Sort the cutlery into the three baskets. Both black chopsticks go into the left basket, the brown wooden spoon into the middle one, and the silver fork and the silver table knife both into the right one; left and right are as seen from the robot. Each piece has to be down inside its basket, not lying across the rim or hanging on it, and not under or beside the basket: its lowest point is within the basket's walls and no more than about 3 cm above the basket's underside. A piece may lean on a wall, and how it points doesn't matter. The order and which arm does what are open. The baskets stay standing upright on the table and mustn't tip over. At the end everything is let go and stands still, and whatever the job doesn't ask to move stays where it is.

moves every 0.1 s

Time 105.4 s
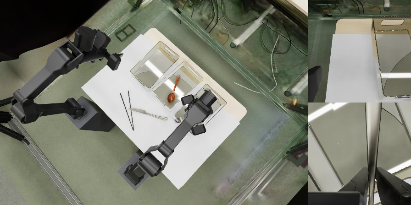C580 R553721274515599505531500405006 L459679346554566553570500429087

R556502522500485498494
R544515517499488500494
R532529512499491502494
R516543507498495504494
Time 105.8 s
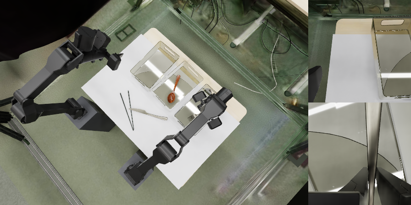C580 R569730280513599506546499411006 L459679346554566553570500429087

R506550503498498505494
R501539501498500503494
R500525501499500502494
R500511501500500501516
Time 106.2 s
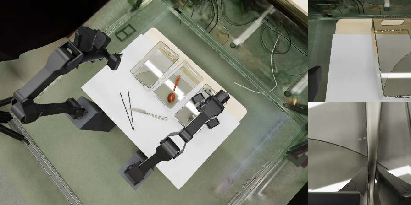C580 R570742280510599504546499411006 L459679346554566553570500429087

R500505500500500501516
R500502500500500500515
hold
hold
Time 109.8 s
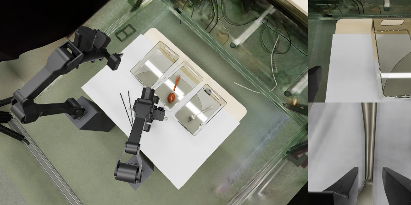C580 R498740277515599502470507405022 L459679346554566553570500429087

R500524500
R500516500
R500511500
R500508500
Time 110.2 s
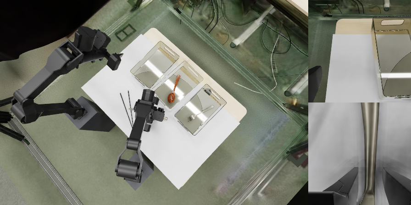C580 R498746277515599502470507405022 L459679346554566553570500429087

R500507500
R500504500499500500478
R500502499499500500478
R500502500500499500489
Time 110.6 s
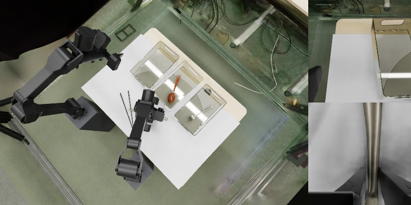C580 R498746277515599502470507405010 L459679346554566553570500429087

R500501500500500500491
R500501499499500500491
R500502500499500500491
R500490500
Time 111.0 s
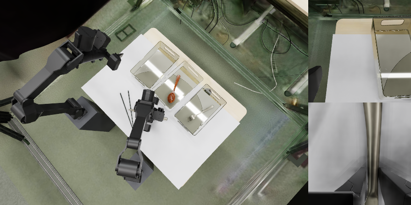C580 R498746277515599502471506405010 L459679346554566553570500429087

R500478499
R500456500499500500491
R500440499498500501491
R499447499498500501491
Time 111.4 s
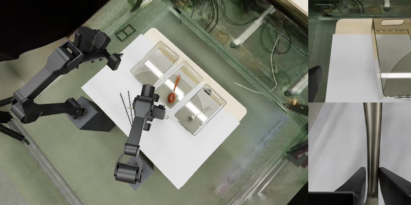C580 R498729277514599500471504404010 L459679346554566553570500429087

R500463498498500501491
R500483500
R500494500
hold
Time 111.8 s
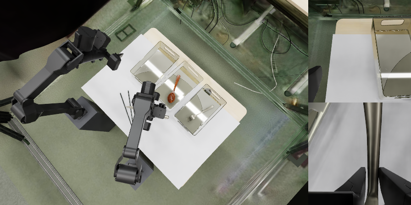C580 R498722277513599498470502405010 L459679346554566553570500429087

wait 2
R507499502500498499491
R515498502499496499491
R531495504499491499491
R544493505499488498491
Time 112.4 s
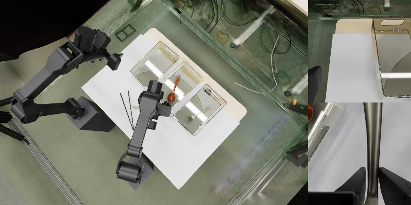C580 R504721278514599498476502403010 L459679346554566553570500429087

R553493506499485497491 L501505494498497501487
R555493507499484497491 L502510488497494503487
R557494508499484497491 L504520475493488505485
R558496508499484497491 L505528466489483507492
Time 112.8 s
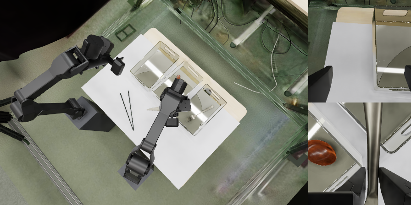C580 R529719282517599502500502400010 L461685339544572554578499437060

R557497508499484496491 L507533458487480507481
R557499507499484496491 L507535456486480507495
R557500507499484496491 L507535456485480507480
R557500508500484496491 L507534456485479506500
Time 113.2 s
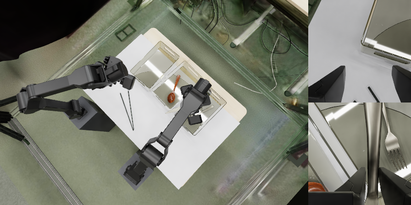C580 R549719284520598505520500402010 L463697323524584549591498458043

R550504507500486498491 L508534455485479505480
R543508506499488499491 L508534455485479504495
R525526504498492503491 L508534455484480503493
R512540502498496506491 L508534454484480501508
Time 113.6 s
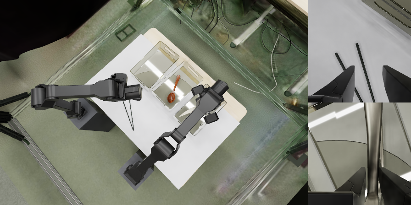C580 R566723286520598507536500407010 L466711305505594535599499487025

R503549501497498508491 L508532456484481500500
R501549501497500508491 L508531457485481500500
R500535500497500506491 L506523469489486500500
R500522500498500504491 L504515479492490499500
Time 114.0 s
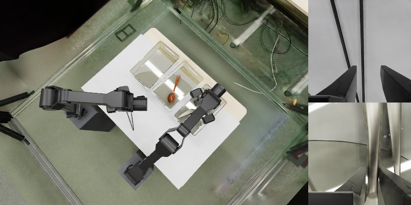C580 R566743287508600503536500407010 L469723288499599516599499514022

R500509500499500501514 L502506491496496499500
R500504500500500500514 L501502497
R500501500500500500513
hold
